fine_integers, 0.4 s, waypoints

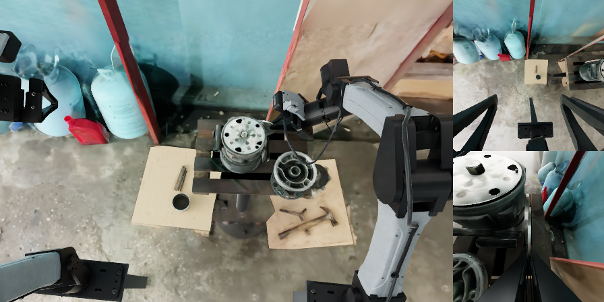R 407 -119 55, -3 77 -63, 100 7 4, 6. L 273 351 310, 48 -1 -88, -2 -100 0, 98. Camera 7 -26 760, 41 4 -91, 9 -100 0
40718,-11924,5451,-16174,-17714,-8129,590,27312,35141,31032,30382,-283,7749,9820

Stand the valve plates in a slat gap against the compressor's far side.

40444,-11479,4827,-16254,-18155,-8676,0,27307,35136,31038,30380,-287,7750,9820
